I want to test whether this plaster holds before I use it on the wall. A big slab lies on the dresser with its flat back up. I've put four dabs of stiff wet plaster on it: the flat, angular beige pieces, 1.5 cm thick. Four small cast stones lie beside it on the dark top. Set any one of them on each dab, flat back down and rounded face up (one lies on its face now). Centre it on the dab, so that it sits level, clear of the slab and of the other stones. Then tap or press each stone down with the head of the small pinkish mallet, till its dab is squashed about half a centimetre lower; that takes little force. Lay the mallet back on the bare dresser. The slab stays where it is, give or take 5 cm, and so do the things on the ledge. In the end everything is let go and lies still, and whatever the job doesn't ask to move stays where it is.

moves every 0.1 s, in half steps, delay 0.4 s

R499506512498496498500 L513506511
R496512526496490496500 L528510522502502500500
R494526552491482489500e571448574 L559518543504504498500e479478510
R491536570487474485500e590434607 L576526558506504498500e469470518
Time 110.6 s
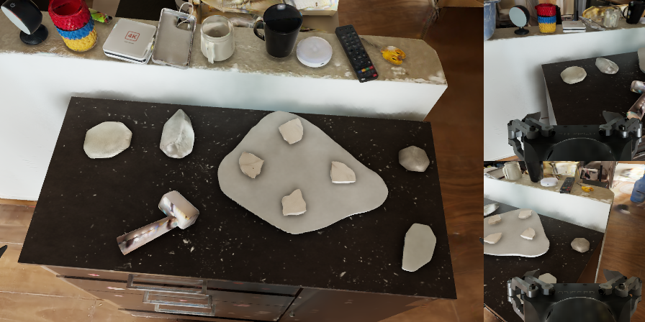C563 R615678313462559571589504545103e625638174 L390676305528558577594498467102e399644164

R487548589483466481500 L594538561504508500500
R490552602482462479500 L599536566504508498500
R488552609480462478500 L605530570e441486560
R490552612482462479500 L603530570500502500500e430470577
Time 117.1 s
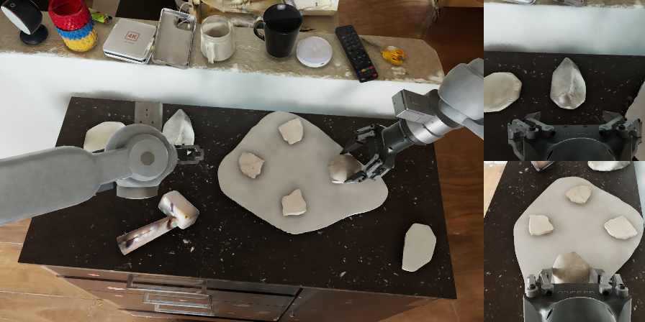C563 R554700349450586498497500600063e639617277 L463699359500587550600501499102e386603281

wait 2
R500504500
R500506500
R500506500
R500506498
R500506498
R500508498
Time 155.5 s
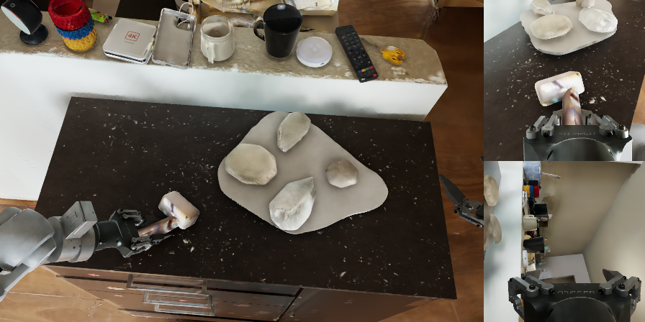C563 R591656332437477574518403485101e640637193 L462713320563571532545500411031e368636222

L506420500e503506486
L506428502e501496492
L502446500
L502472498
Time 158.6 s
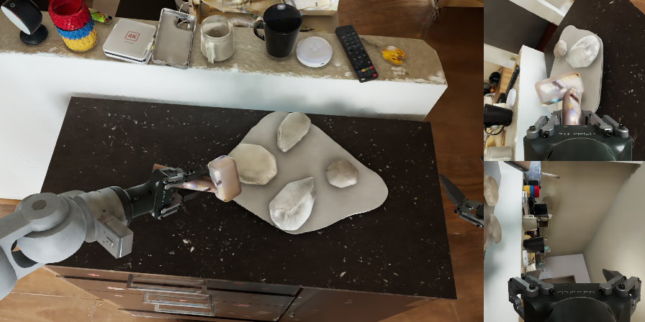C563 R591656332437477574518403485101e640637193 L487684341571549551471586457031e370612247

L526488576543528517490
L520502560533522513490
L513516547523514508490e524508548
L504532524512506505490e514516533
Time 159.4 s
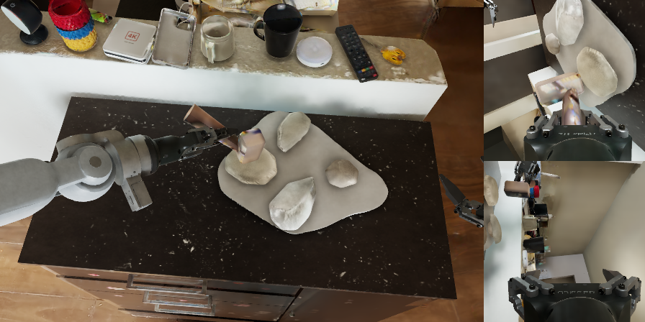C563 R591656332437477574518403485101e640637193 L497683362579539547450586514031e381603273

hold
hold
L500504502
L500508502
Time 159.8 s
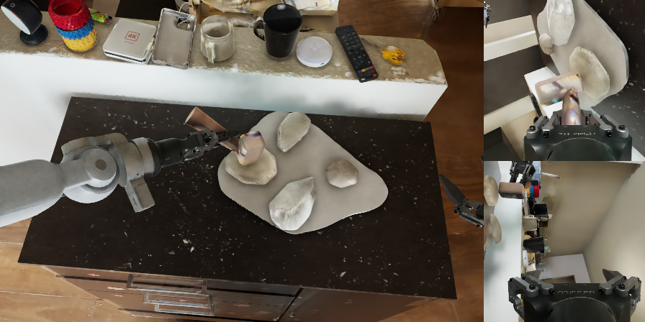C563 R591656332437477574518403485101e640637193 L497686362579539547450586514031e382604275

L498512500
L498510500
L498510500
L500512500
L500512500
L498512500
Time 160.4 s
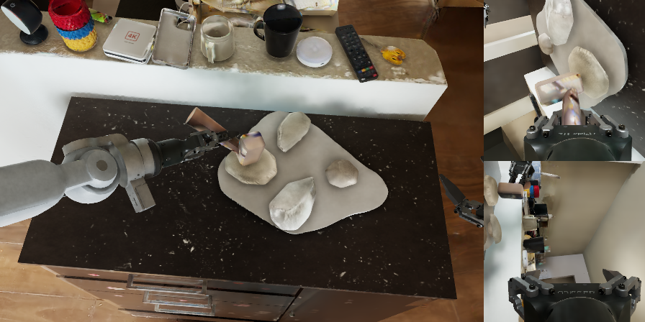C563 R591656332437477574518403485101e640637193 L497687362579538547450586514031e382605276

L498514500
L498514500
L498514500
L498514500
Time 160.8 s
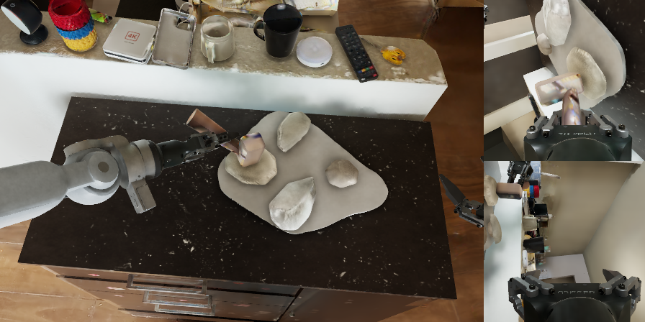C563 R591656332437477574518403485101e640637193 L497689362580538547451586514031e382605276

L496516500
L500500500500500500490
hold
hold
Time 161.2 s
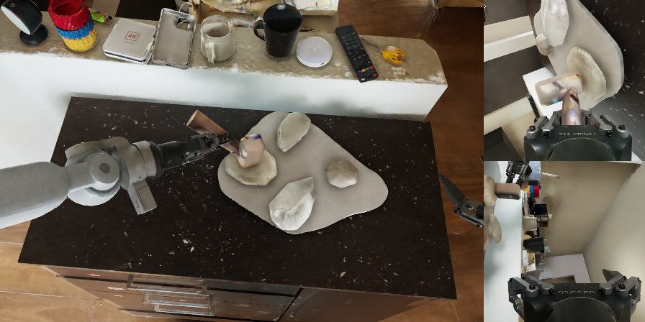C563 R591656332437477574518403485101e640637193 L498689362580538547451586515031e383606277

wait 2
L500480500
L502456502
L536452533
L568464561
L584482579
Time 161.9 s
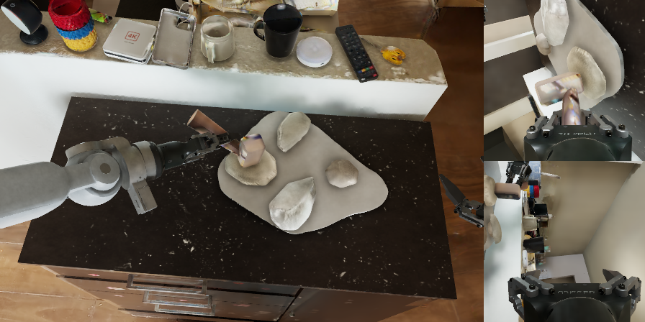C563 R591656332437477574518403485101e640637193 L497688363579539547450586514031e384604279

L580494586
L565502573
L549506562
L523522538
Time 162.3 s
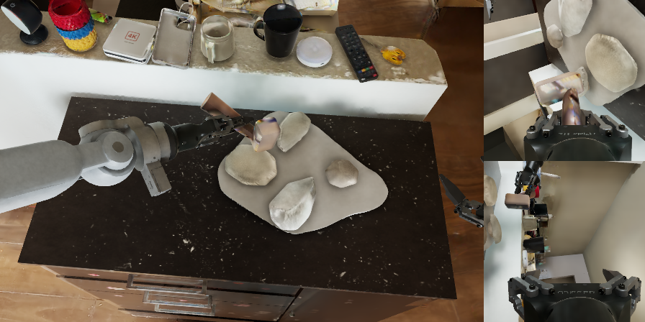C563 R591656332437477574518403485101e640637193 L511682374580538546451586514031e392602287

L509532517
L499522508
L500508502
hold
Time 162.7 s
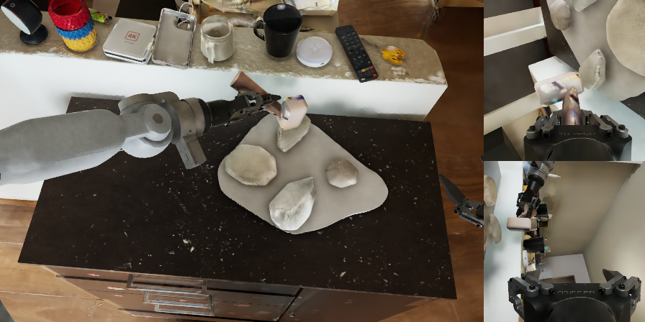C563 R591656332437477574518403485101e640637193 L520684383580538547451586514031e401604297

hold
hold
hold
hold
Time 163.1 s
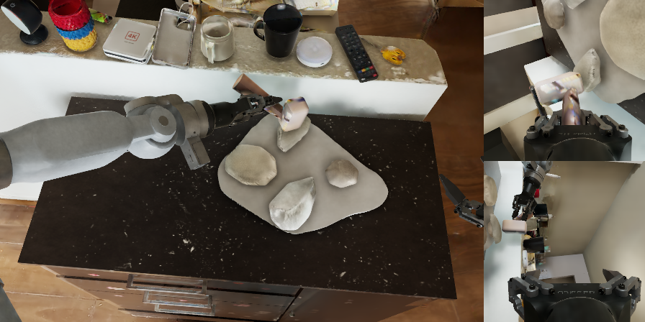C563 R591656332437477574518403485101e640637193 L520686383580538547451586514031e403605298

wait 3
L500504500
L500506500
L500508500
L502508500
L502508500
L502508500
L500508500
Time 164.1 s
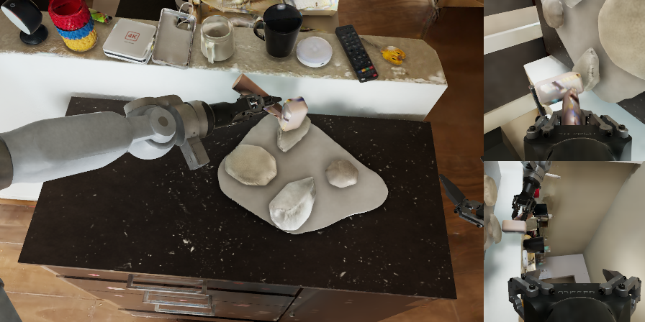C563 R591656332437477574518403485101e640637193 L520687384580538547451586514031e403606299

L500510498
L500510498
L500512498
L500514498
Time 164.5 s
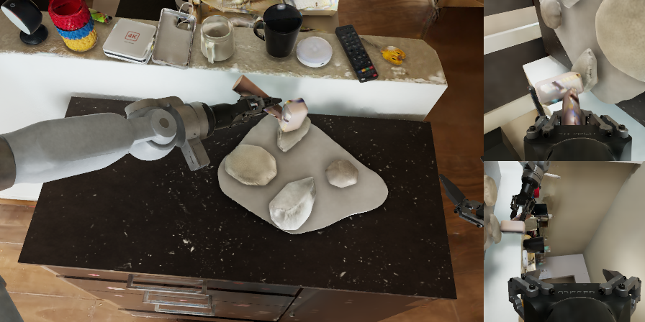C563 R591656332437477574518403485101e640637193 L520689384580537547451586515031e403607299

L500516496
L500516496
L500516496
L500516496
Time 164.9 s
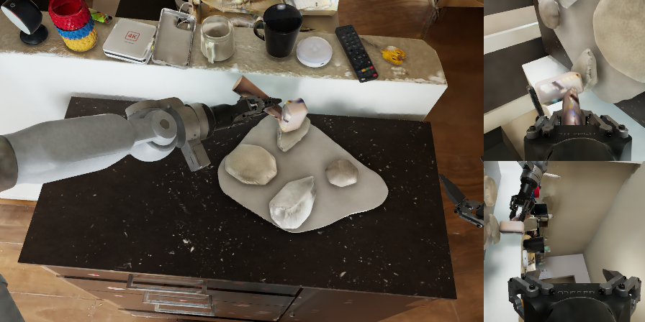C563 R591656332437477574518403485101e640637193 L520689384580537548451586515031e403607299

L500516496
L500516496
L500500500500500500490
hold
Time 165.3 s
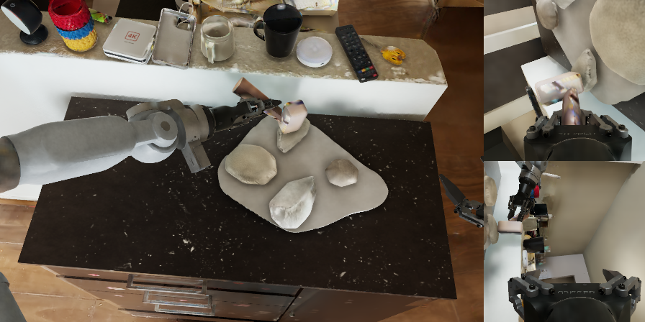C563 R591656332437477574518403485101e640637193 L520691384580536548452586515031e404608300

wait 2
L500482498
L500462498
L528452472
L556456446
L581476416498504500490
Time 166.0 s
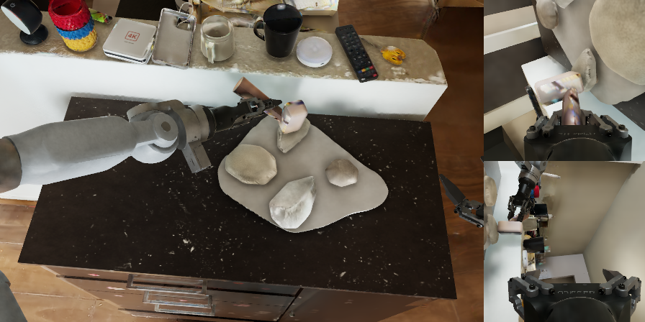C563 R591656332437477574518403485101e640637193 L520690385580537548451586515031e404607299

L587490408
L585494408
L581494410496502500490
L564502427
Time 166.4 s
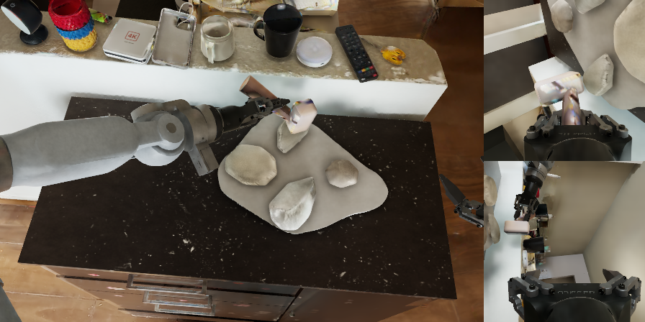C563 R591656332437477574518403485101e640637193 L530683375579537549450586515031e405604299

L551506442
L524522470
L513530485
L504520496
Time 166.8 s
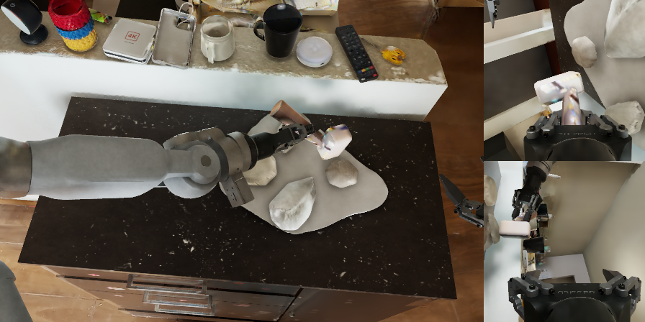C563 R591656332437477574518403485101e640637193 L544683360579538548450586514031e410604303

L500506500
L502496502
L502496502e494508500
L502496500e494508500
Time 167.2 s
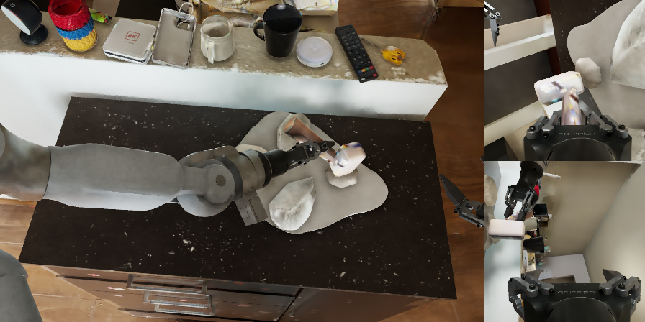C563 R591656332437477574518403485101e640637193 L546688357579539547450586513031e413606305

hold
hold
hold
L502502500
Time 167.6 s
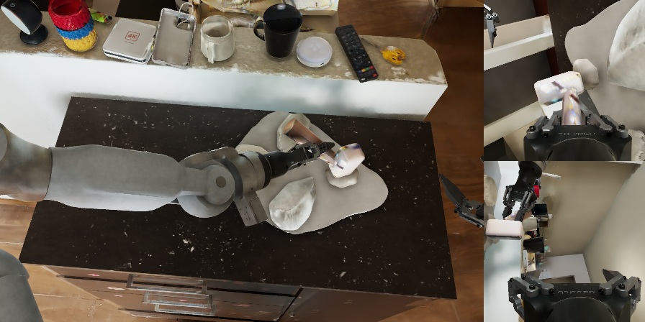C563 R591656332437477574518403485101e640637193 L546688357579538547451586514031e413606305

L500506500
L500508500
L500508502
L500510502
L500512500
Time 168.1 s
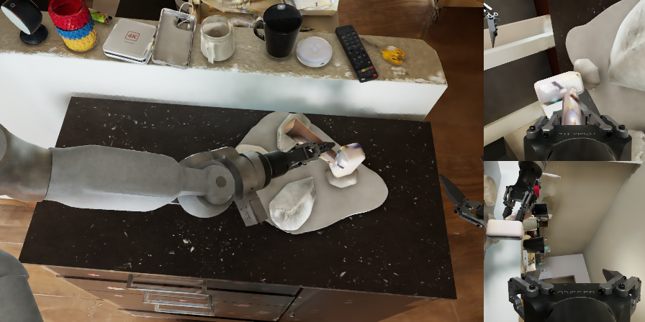C563 R591656332437477574518403485101e640637193 L546688357579538547451586513031e413607305

L500512500
L500512500
L498514498
L498518498
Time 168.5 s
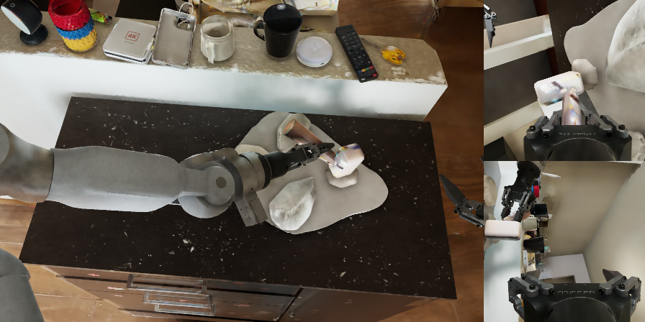C563 R591656332437477574518403485101e640637193 L546689357580538547451586514031e413608305

L498520498
L498520498
L498518498
L496520498
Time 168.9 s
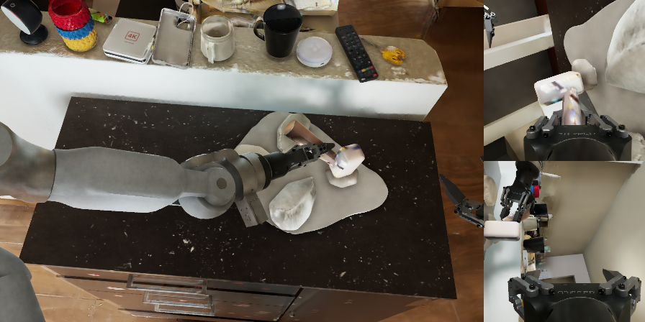C563 R591656332437477574518403485101e640637193 L547690357580537547451586514031e413609306

L500500500500500500490
hold
hold
hold
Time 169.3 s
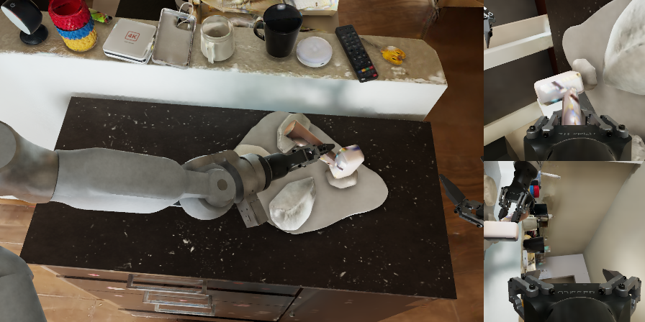C563 R591656332437477574518403485101e640637193 L547690358580537548452586515031e413609306

hold
L498478498
L496454498
L462450473
L426466448
L403492429
L404494423498502502490
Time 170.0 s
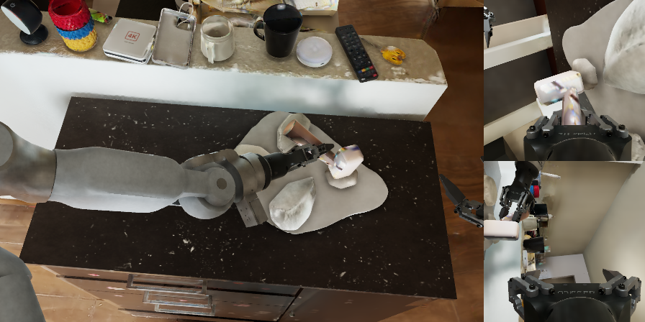C563 R591656332437477574518403485101e640637193 L546687357579538548451586514031e410607303

L421500434
L440504447e437508433
L468520468e466518467
L487534487
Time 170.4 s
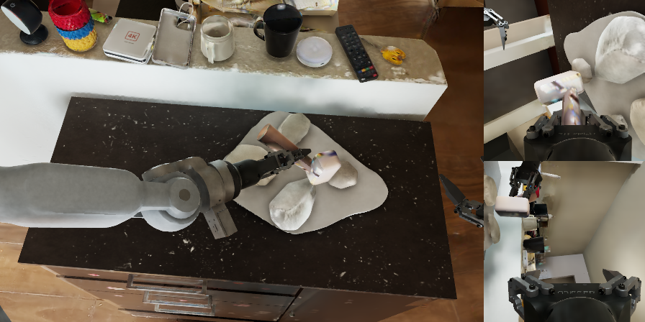C563 R591656332437477574518403485101e640637193 L527682346579538548450586514031e396603292

L496524494
L498510500
hold
hold
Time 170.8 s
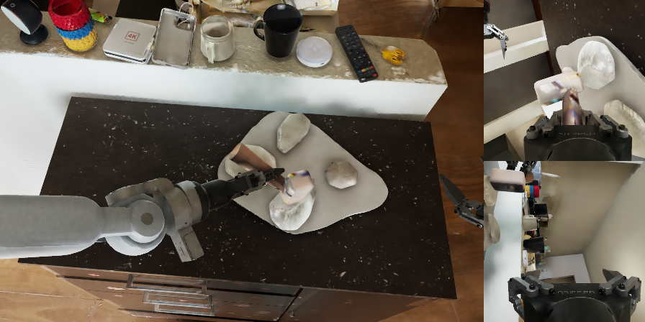C563 R591656332437477574518403485101e640637193 L519686339579538547450586514031e387604283

hold
L500502502
L500506502
L500508502
L500510500
L500510500
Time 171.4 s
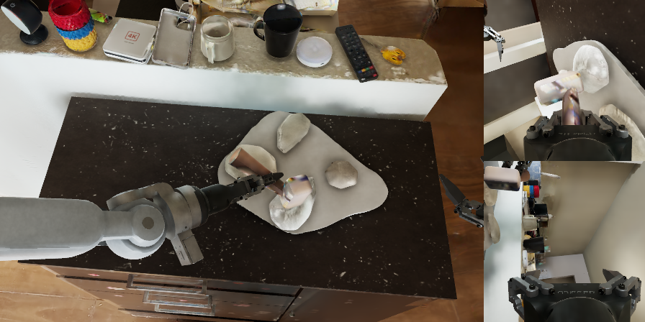C563 R591656332437477574518403485101e640637193 L519687339579538547451586514031e387605283

L498510500
L498508500
L500510500
L500510500
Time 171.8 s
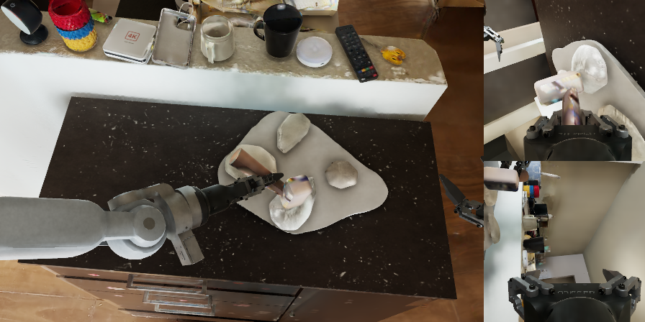C563 R591656332437477574518403485101e640637193 L519689339579538547451586514031e388606284

L498512500
L498512500
L498512500
L498514500
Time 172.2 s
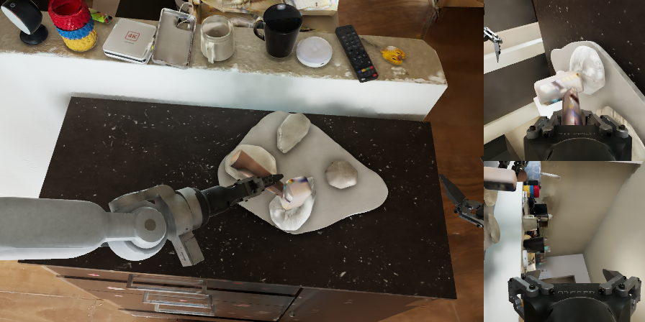C563 R591656332437477574518403485101e640637193 L520690339580538547451586514031e388607285

L498518498
L500500500500500500490
L500500500
hold
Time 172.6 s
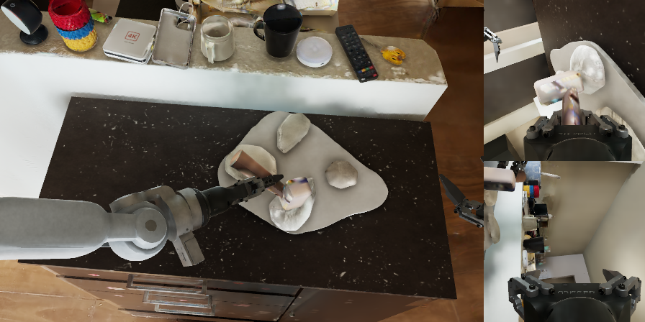C563 R591656332437477574518403485101e640637193 L520690340580537548451586515031e389607285

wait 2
L500504498
L498506498
L498508498
L498510498
L498512498
L498514496
L500500500
L500500500500500500490
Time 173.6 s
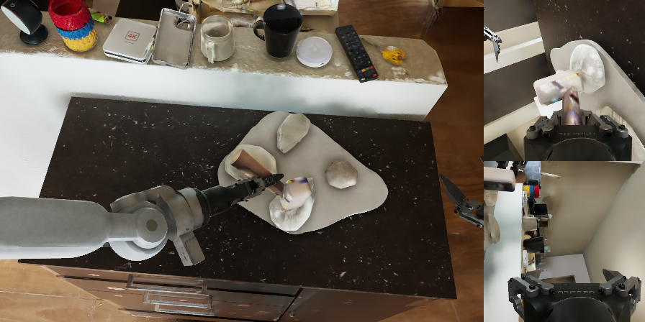C563 R591656332437477574518403485101e640637193 L520690340580536548452586515031e389607286

hold
hold
hold
hold
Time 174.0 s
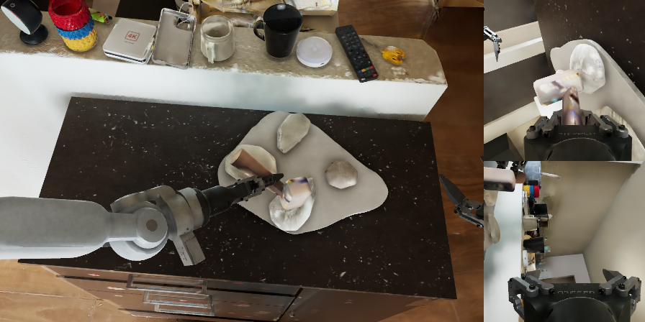C563 R591656332437477574518403485101e640637193 L520690340580536548452586515031e389608286

L500478498
L498456498
L477448492480490495490
L455454485461480489490
L446472478455476489490
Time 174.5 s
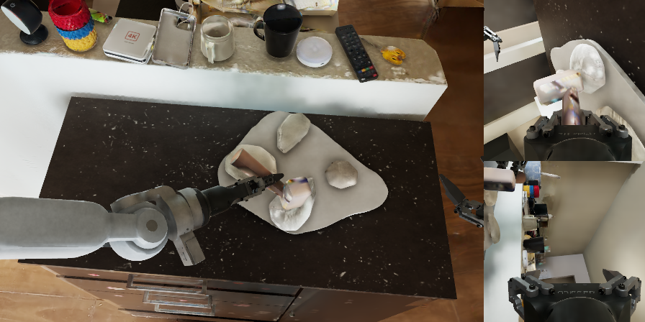C563 R591656332437477574518403485101e640637193 L520690340580537548451586515031e387607283

L446488476451474488490
L444496478449472488490
L445494482451474486490
L447494482451474486490
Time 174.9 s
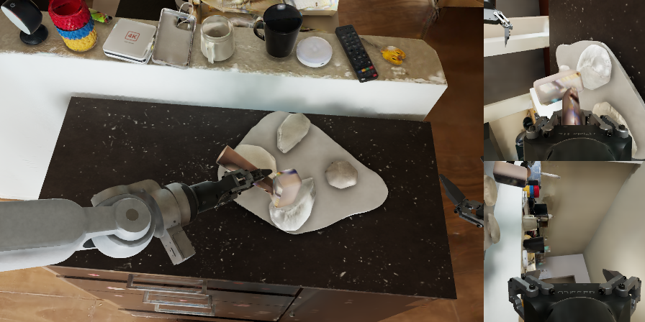C563 R591656332437477574518403485101e640637193 L509684337575547547457588480031e379605270

L445496484451472488490
L445496488451472488490
L443498490451472488490
L440498492451472488490
